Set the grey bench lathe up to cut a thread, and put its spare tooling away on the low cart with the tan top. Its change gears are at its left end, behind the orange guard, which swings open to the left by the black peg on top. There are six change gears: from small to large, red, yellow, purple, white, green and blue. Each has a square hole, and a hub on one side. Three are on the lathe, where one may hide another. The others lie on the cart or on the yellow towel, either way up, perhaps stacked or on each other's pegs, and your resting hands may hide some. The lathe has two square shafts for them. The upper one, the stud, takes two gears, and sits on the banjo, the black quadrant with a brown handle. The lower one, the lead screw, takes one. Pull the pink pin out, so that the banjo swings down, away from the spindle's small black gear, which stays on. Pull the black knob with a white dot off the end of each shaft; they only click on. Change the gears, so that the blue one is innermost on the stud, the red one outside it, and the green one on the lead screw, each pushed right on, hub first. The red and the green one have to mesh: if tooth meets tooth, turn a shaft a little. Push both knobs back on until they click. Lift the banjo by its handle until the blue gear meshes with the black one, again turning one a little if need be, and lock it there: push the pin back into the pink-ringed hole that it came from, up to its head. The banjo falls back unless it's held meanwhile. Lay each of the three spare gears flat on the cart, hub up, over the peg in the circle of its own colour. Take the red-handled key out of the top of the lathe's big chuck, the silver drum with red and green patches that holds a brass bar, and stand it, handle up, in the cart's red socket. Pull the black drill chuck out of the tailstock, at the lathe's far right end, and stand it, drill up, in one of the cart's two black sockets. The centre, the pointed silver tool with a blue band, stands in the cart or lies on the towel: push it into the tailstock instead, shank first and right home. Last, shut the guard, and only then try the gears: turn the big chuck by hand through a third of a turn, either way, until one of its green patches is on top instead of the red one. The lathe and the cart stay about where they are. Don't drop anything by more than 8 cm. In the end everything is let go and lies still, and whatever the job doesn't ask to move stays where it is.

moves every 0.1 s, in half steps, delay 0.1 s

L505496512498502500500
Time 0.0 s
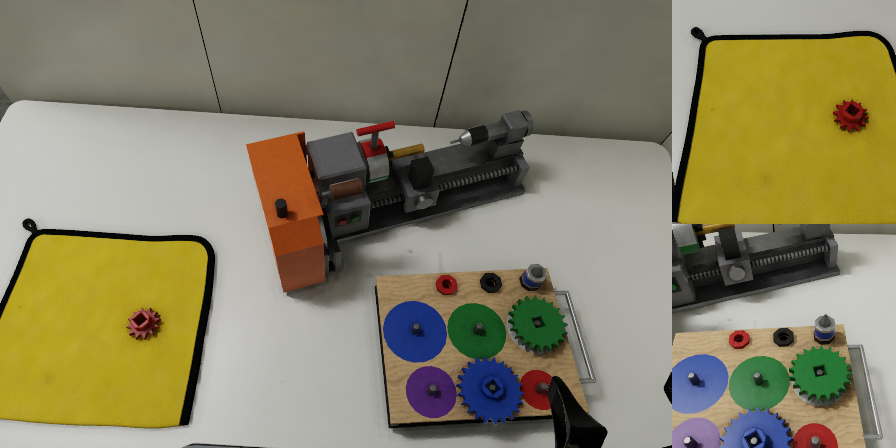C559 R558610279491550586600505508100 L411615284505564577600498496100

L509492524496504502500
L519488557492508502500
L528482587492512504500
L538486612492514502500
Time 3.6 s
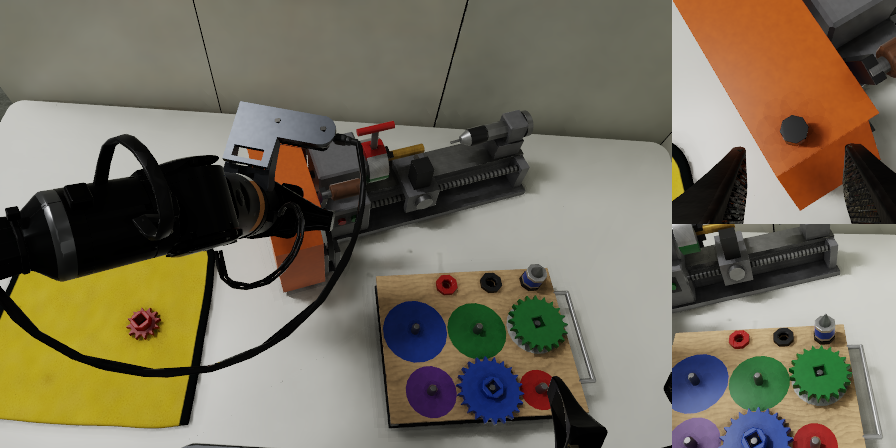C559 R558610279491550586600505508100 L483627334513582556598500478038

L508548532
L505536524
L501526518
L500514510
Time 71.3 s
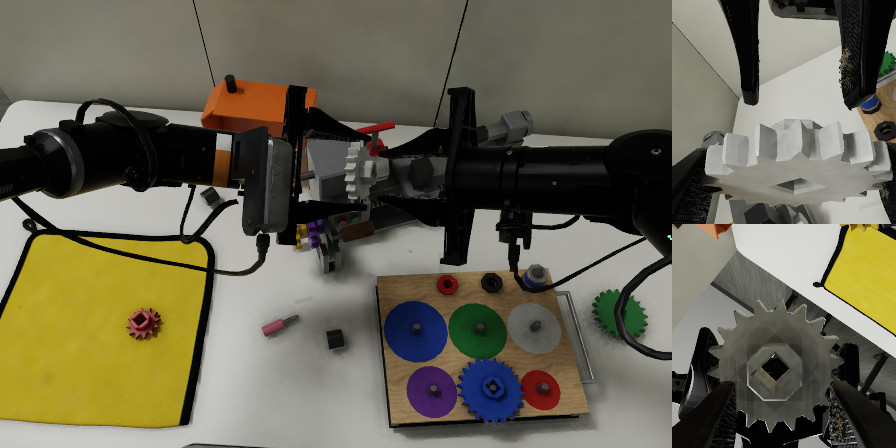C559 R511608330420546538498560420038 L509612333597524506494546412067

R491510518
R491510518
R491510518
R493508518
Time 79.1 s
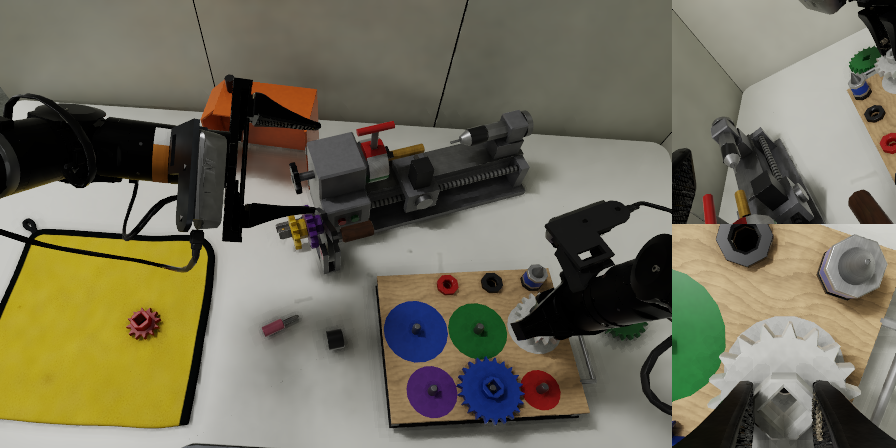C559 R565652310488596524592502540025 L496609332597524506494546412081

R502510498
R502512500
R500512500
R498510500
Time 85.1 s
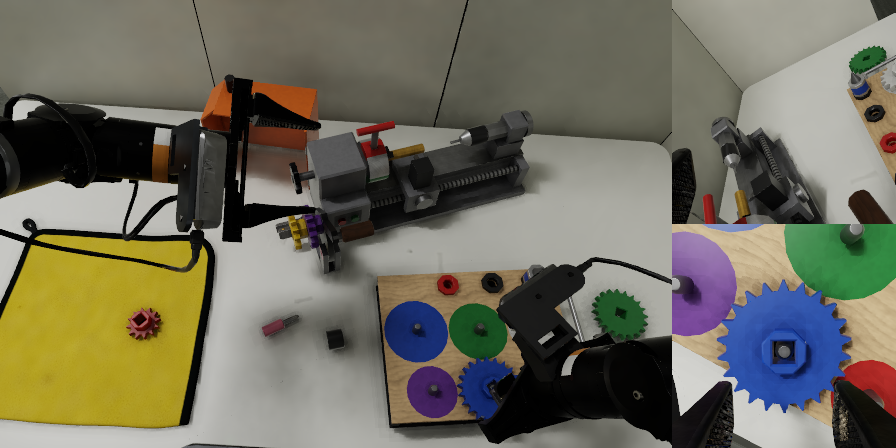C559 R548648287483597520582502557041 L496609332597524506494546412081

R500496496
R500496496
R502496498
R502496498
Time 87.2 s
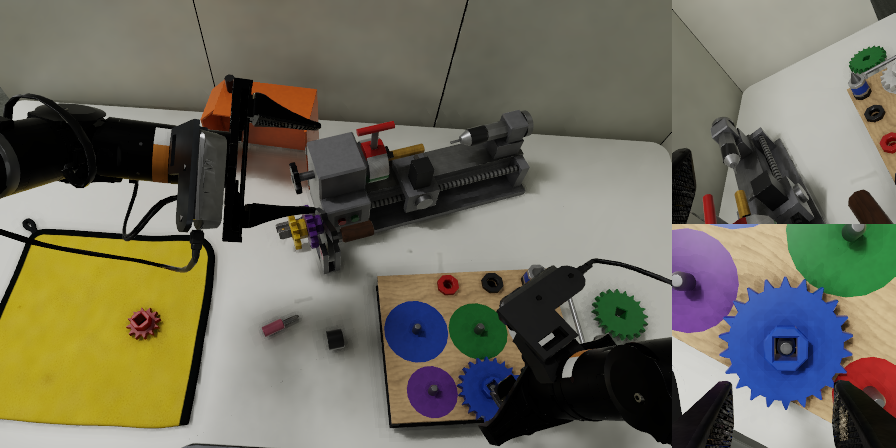C559 R548647286484597520582502557041 L496609332597524506494546412081

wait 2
R498508504
R498516506
R496534510502500498500
R494544510
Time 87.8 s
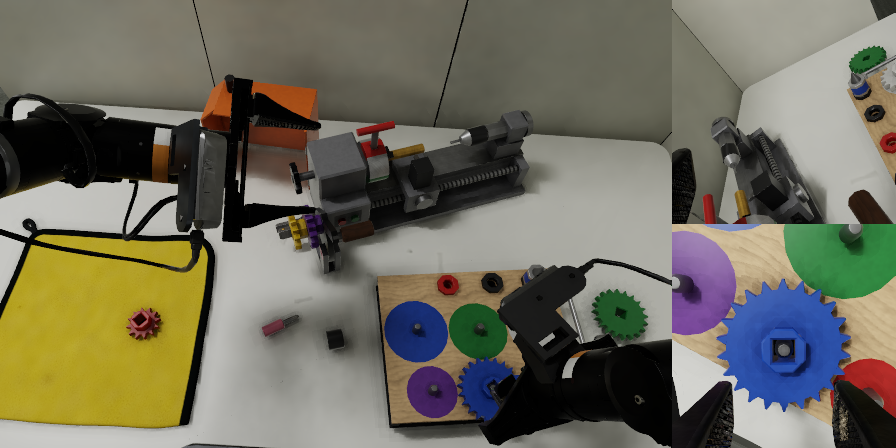C559 R548648287484596521582501557041 L496609332597524506494546412081

R494546510
R496540510502502498500
R496534508
R496530506
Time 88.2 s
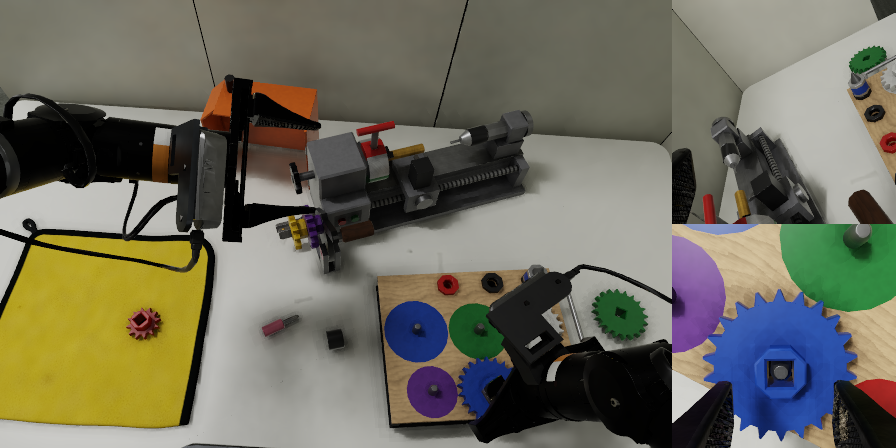C559 R548654288485596522583500557041 L496609332597524506494546412081

R496526506
R496524504
R498518502
R498520502
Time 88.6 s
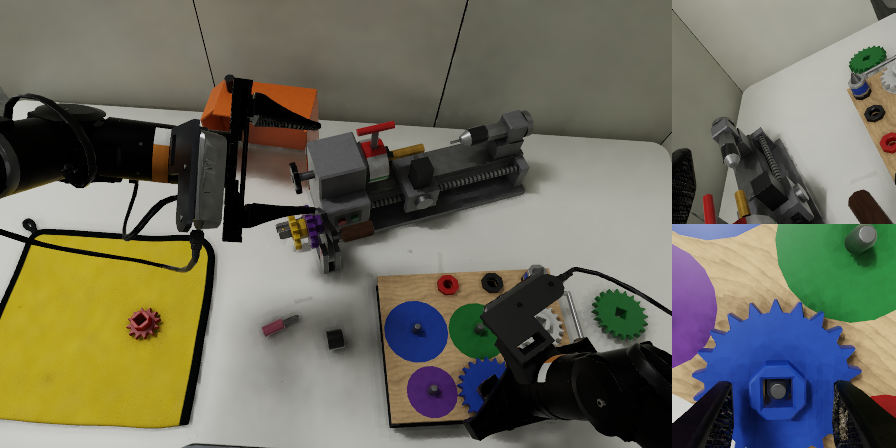C559 R547657289485596523583499556041 L496609332597524506494546412081

R498522502
R498520502
R498514500
R498510498
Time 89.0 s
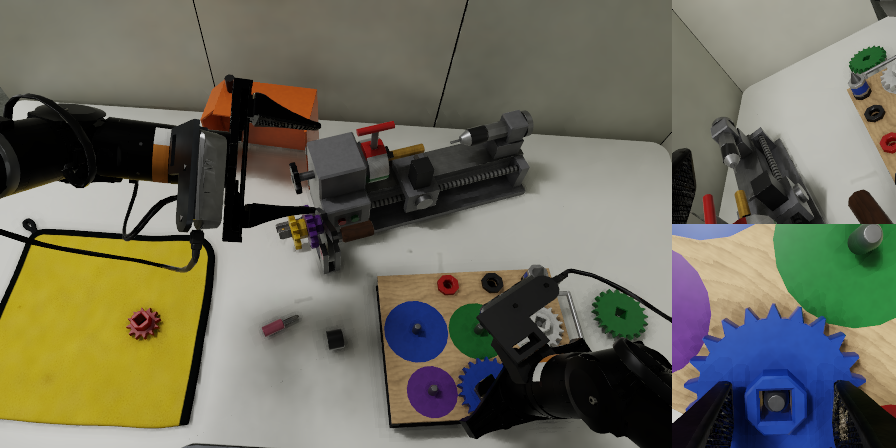C559 R547659290486596523583499556041 L496609332597524506494546412081

R498508498
R498508496
R498508496
R500508496
R500508496
R500508498
R498508498
R498508498
R500508498
R500506498
R500508496
R498508496
R498506496
R500506498
R500508498
R500508498
R500506498
R500506498
R498506496
R498506498
R500506498
R500508498
R500508498
R498508496
R496510496
R496510496498500500460
R498508498498500500460
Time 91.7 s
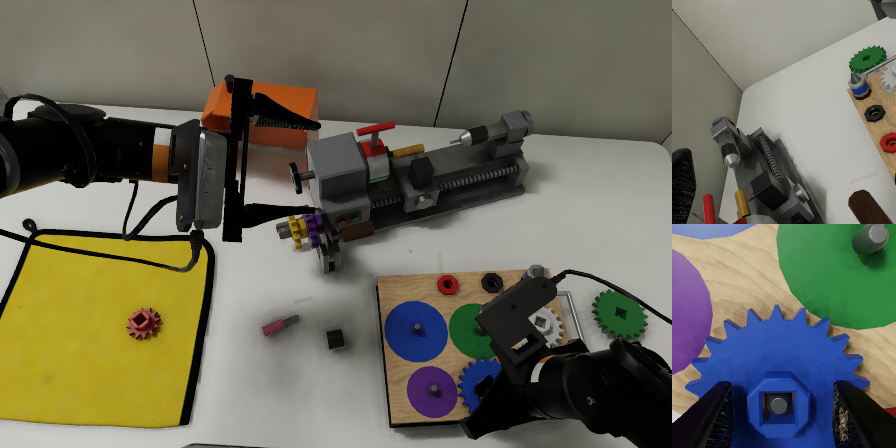C559 R547660290486596523583499556034 L496609332597524506494546412081

R500508498498500500474
R500508498498500500476
R498508498498500500476
R498508496498500500476
R500504498
R500502498
R500484498
R500466498
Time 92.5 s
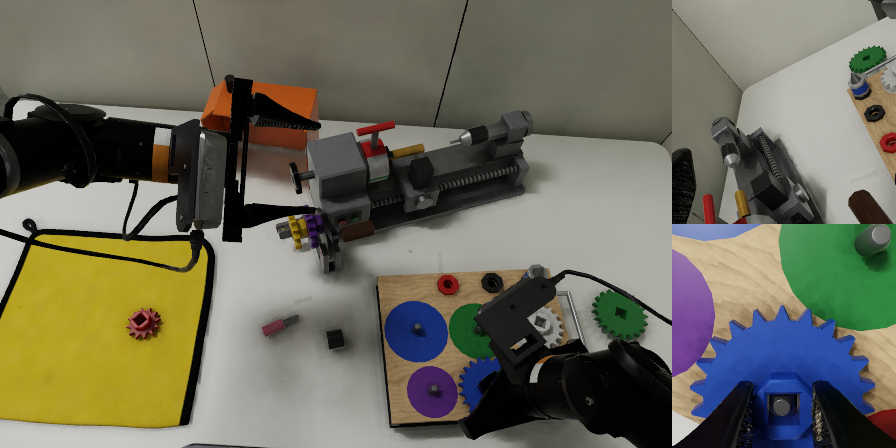C559 R547660290485596523583499556024 L496609332597524506494546412081

R499448524500502500490
R500440548500506500490
R504438590500512500490
R510444618500518500490
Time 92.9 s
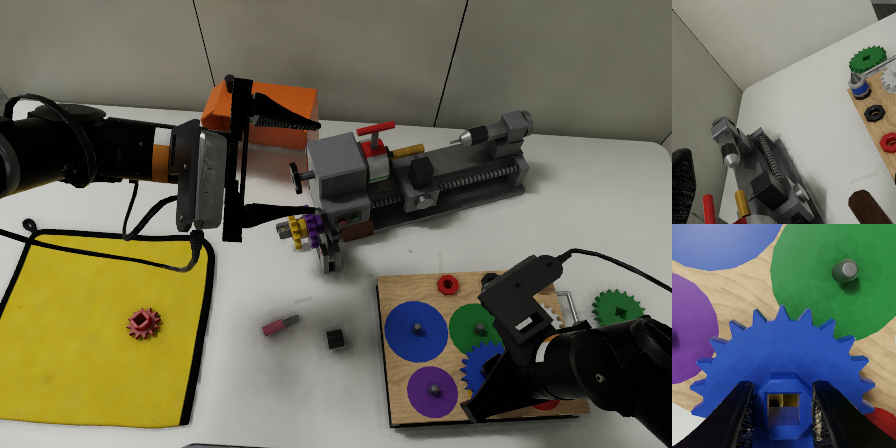C559 R546653292485596522583500556024 L496609332597524506494546412081

R519454635498520500490
R525464639498520502490
R533474641498520502490
R539480638498520502490
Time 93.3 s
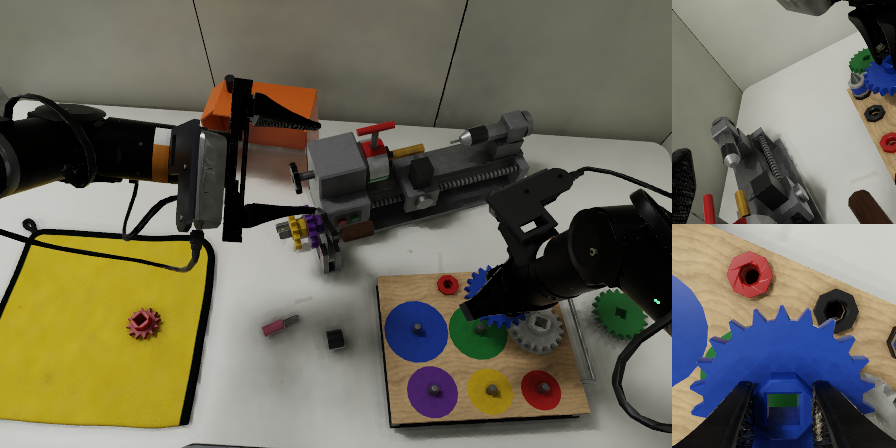C559 R549643317488596524589499545024 L496609332597524506494546412081

R547494632498518502490
R552504626498518502490
R557536605498518502490
R560560589498516504490
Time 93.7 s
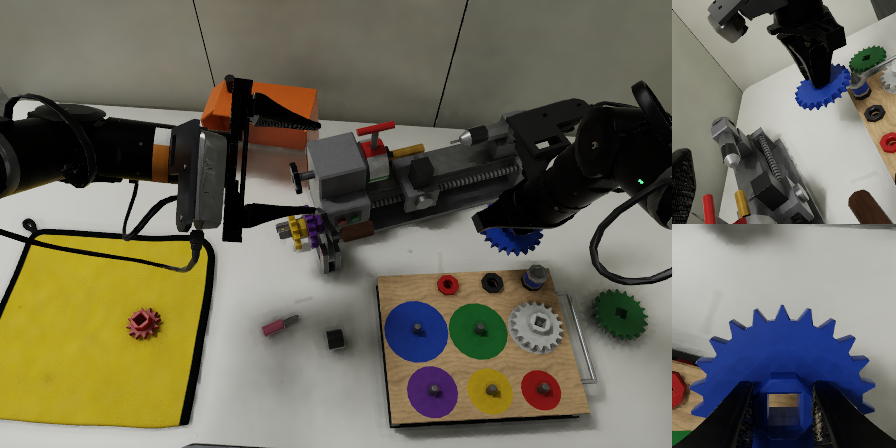C559 R557641339491596525594500535024 L496609332597524506494546412081

R561594561498516504490
R562614547502516502490
R552610530504512502490
R543604516504510502490
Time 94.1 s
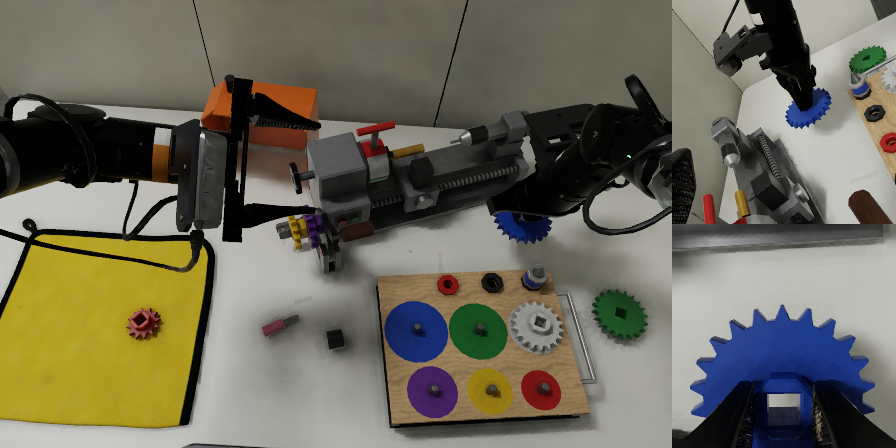C559 R566654348492597524596501527024 L496609332597524506494546412081

R524582509502506502490
R512566505
R506544506
R504532504
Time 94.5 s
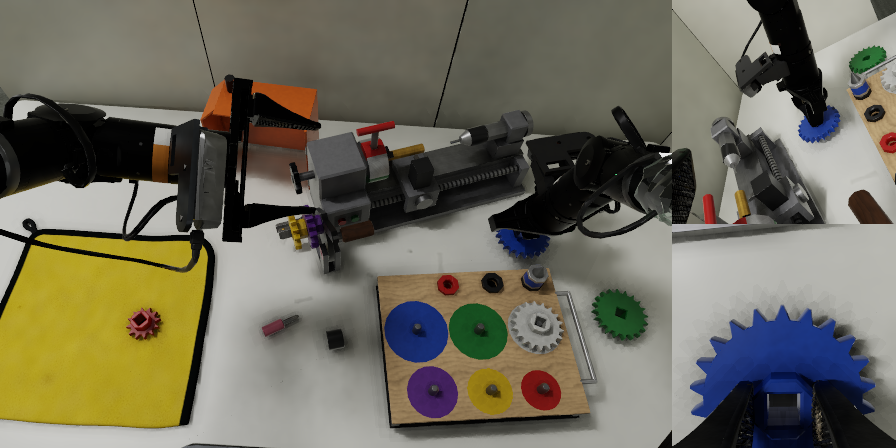C559 R571669350493597524597502523024 L496609332597524506494546412081

R504520502
R504514502
R504512500
R504510500
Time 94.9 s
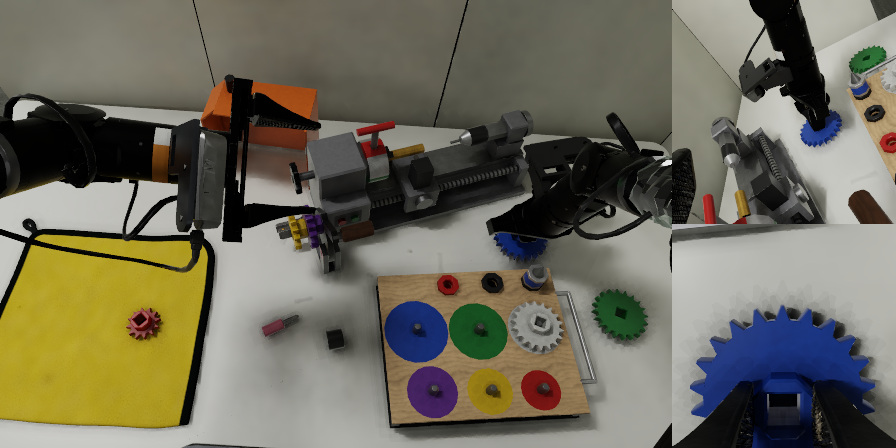C559 R571671350493597525597501523024 L496609332597524506494546412081

R504510500
R504510500
R504510500
R502510500
R502508500
R502504500
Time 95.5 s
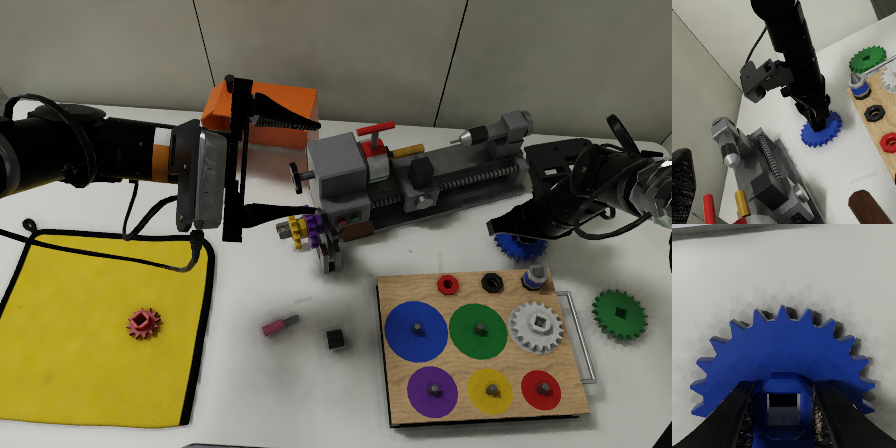C559 R571672350493596525597502523024 L496609332597524506494546412081

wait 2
R500502500 L494514506494496504500
R498500500 L491528510488490507500
R500500500500500500518 L475564521475478513494
R500500500500500500518 L461598530463468520494
R500488496500500500514 L448622533455458524493
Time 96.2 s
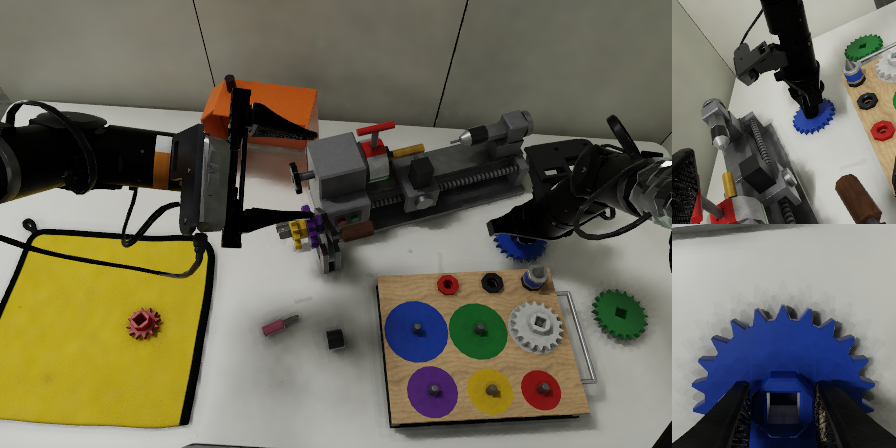C559 R571672350492596525597502522034 L494614332595529509496540408078

R500476494 L436634533451454526495
R501448486 L429630524451454526500
R503424478 L429626516453454526500
R503428476 L442596509463464520500
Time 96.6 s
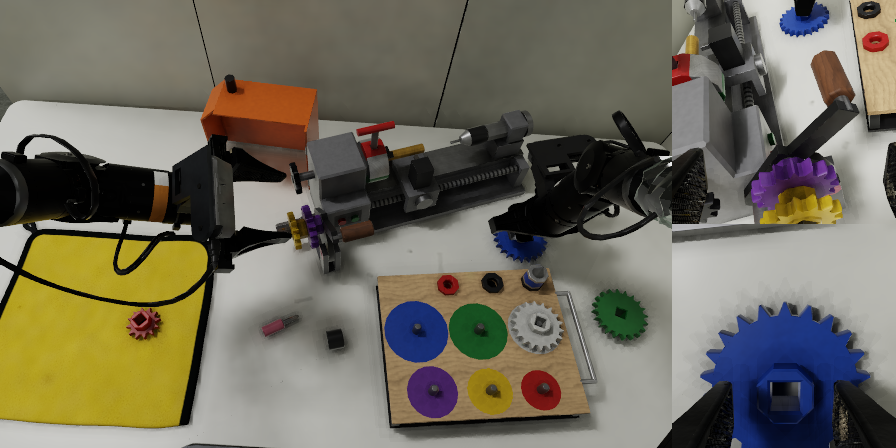C559 R571668349492596526597502523041 L484635335586547520515516402072

R505444480 L454568506473472515500
R503468484 L474536505486484509500
R504484490 L486516505492490502500
R504490494 L492508504496494500500
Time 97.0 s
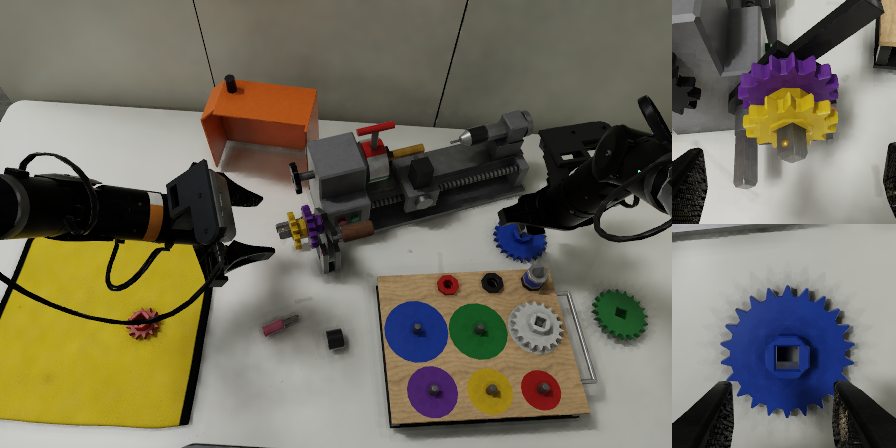C559 R571660347492596526597502523041 L478645336579557524526505404072

R504492496 L494506504
R504492496 L496506504
R504492496 L494506504
R504492496 L494506504
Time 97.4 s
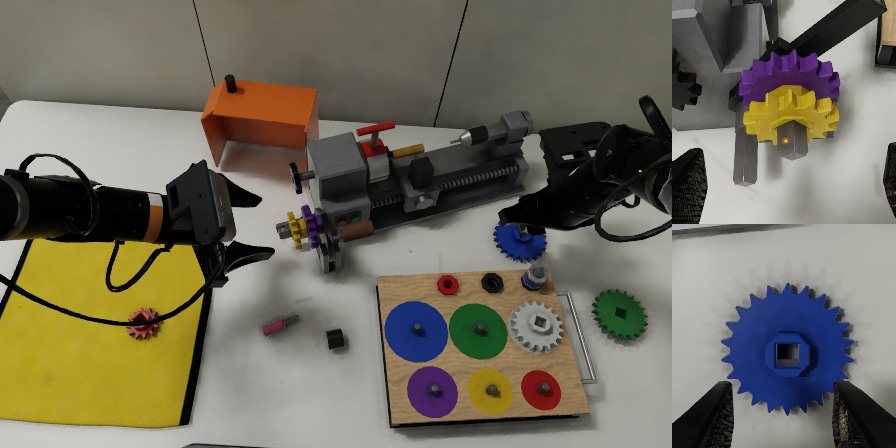C559 R572660347492596525597502523041 L477646336578557525528504404072

R502492496 L494506504
R502492496 L496506504
R502492496 L496506504
R502494498 L496504502
R502494498 L496502504
R502496498 L496504502
R502494498 L496504502
R502496498 L496502502
R502496498 L496502504
R502494498 L498502504
R502494498 L498502504
R502496498 L496502504
R502496498 L496502504
R502496498 L496502504
R502494498 L496502504
R502494498 L498502504
R502496498 L498502502
R502496498
L498502502
R502496498 L504508506492500498500
L510514508486500497500
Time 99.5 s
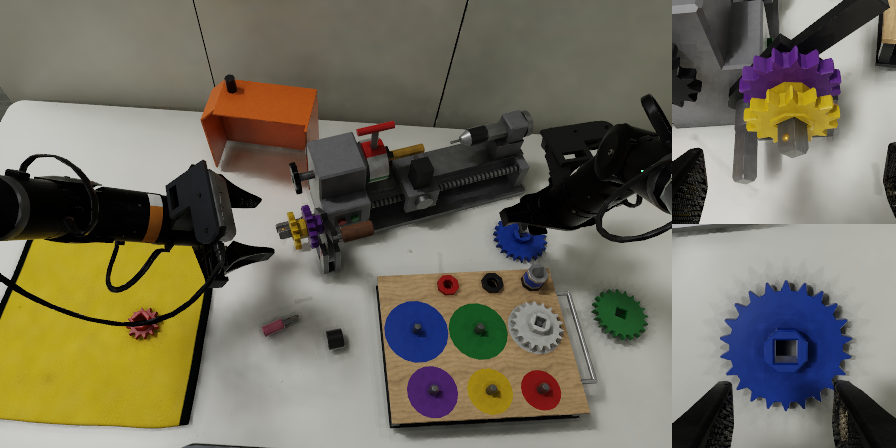C559 R572659347492596525597502523041 L477646336578557525528503404072

L525522511476500491500
L533522512473500489500
L535520510473502489500
L532514506484502491500
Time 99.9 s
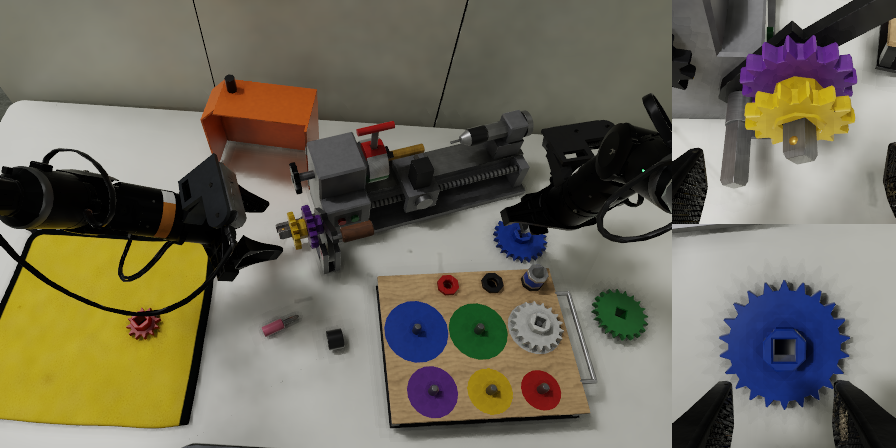C559 R572659347492596526597502523041 L479650338579558520531491405072

L532510500492504494500
L530506499496506496500
L528502501498504496500
L524502503
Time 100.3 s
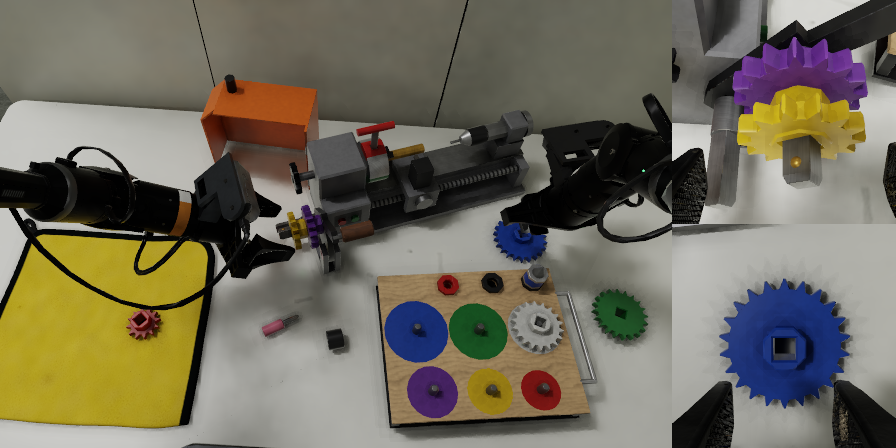C559 R572659346492596525597502523041 L484654339580557515530483406072

L518500501
L518500503
L520500505
L518498505
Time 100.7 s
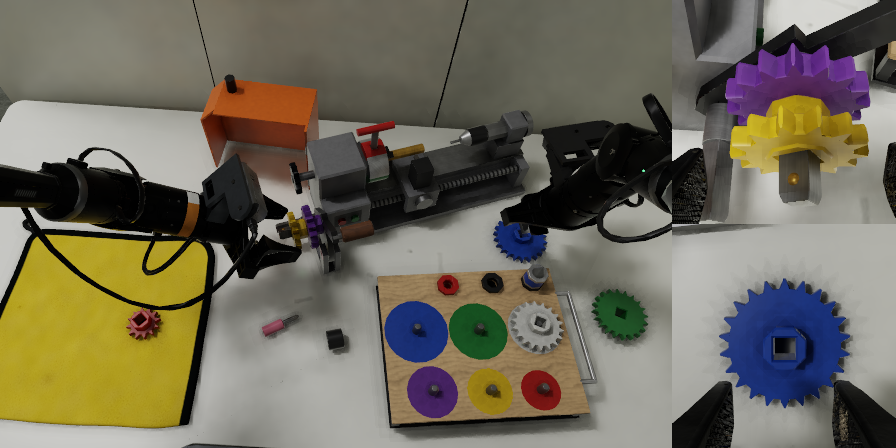C559 R572659346492596525597502523041 L486655339581557514530481406072

L514496503
L508496504
L506496504
L506496504
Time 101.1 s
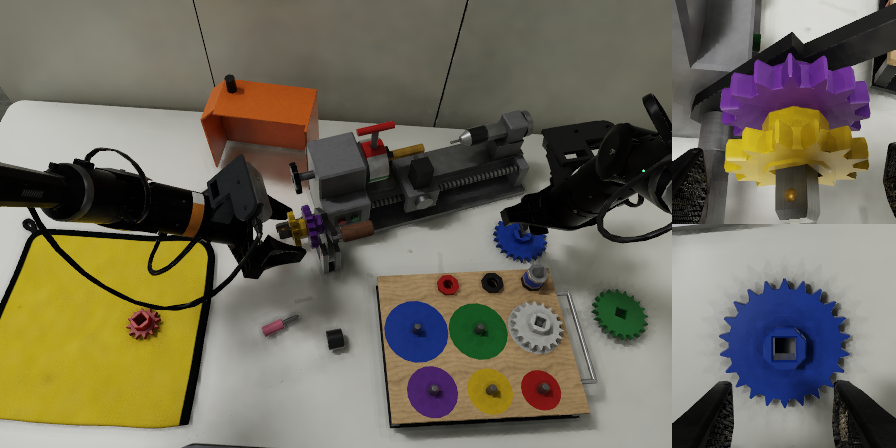C559 R572659346492596525597502523041 L487655339581557514530481406072

L506496504
L506496504
L506496502
L504498502
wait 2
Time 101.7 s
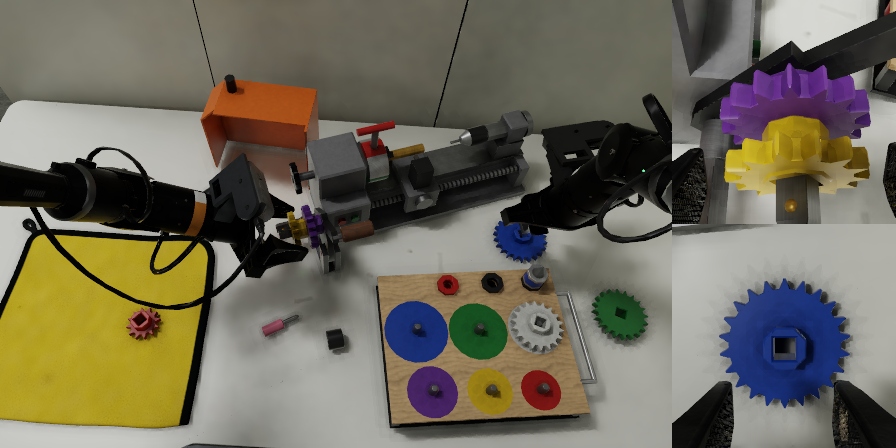C559 R572659346492596525597502523041 L488655339581556514529481406072

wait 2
R490494498500506506500 L500500500500500498460
R480490495499512512500 L500500500500500498460
R455474486497528526500 L496500498500500500460
R433460479496542540500 L490498498498500500460
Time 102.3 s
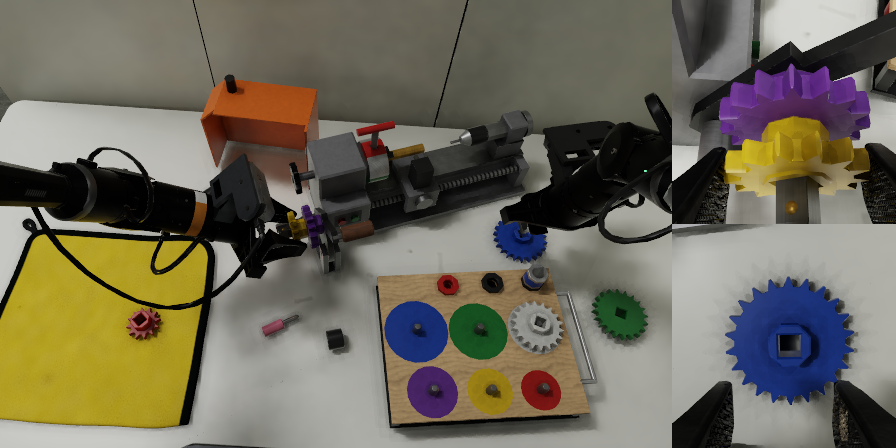C559 R571658346490596525598505519041 L488655339582556514529482406053

R413446474495552552500 L472500493498498500460
R401438473493556558500 L455500486498498500460
R395432473489554563500 L439502481
R393428473489552565500 L433502479
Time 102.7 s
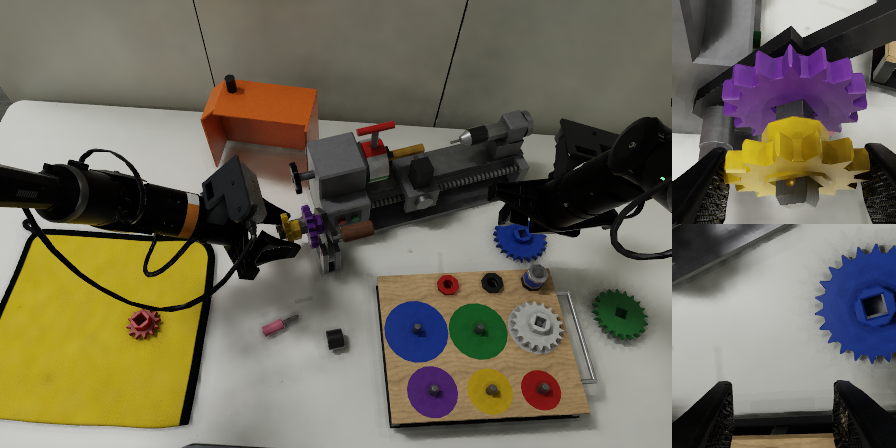C559 R561650342476593527596527493041 L486655338582556514529481406053

R393420475487548567500 L441476471508506500490
R395416475485546567500 L452450464516510497490
R397408475483542569500 L486410461530520493490
R399404473481538571500 L516382457539528486490
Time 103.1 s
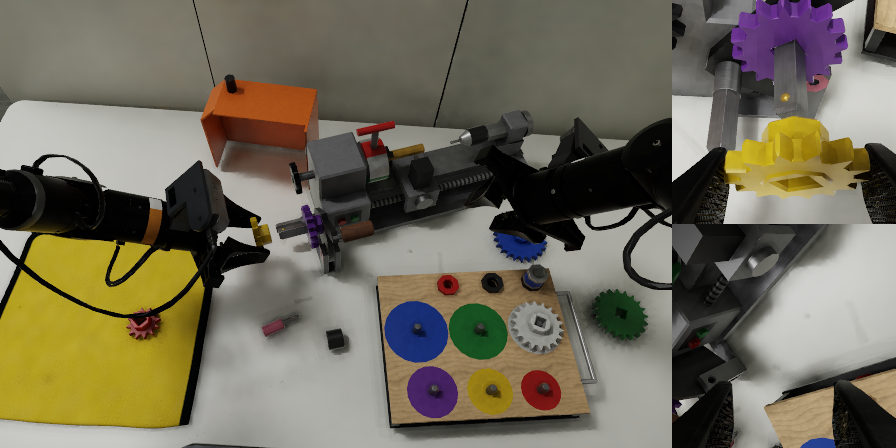C559 R544636337452581534571559461041 L476651335582555516528486405053

R402396471481534571500 L551384473545534484490
R406392471482530573500 L576396488549536484490
R416390470481526571500 L598402501551534481490
R422390470481522569500 L611396509553534477490
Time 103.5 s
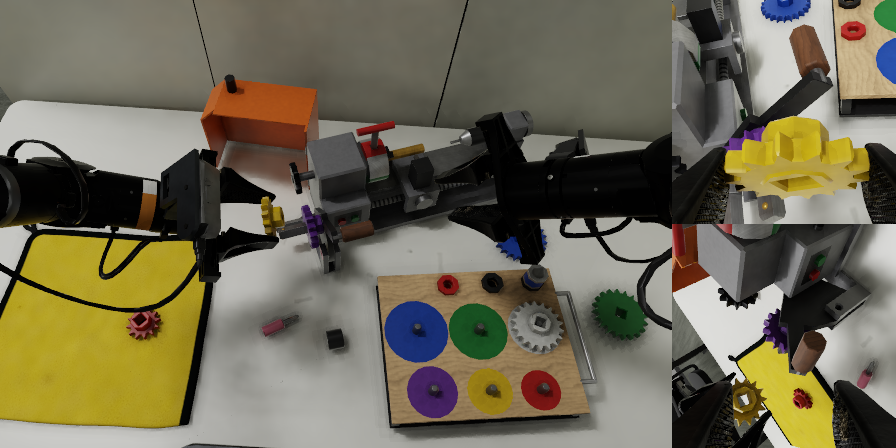C559 R529620332432562539535574443041 L484634333588545514510510401053

R441414475485514553500 L616392504551532475490
R457436480488508539500 L614394496549530474490
R475464489493502522500 L588420490535522478490
R484480495497500512500 L561442487525516483490
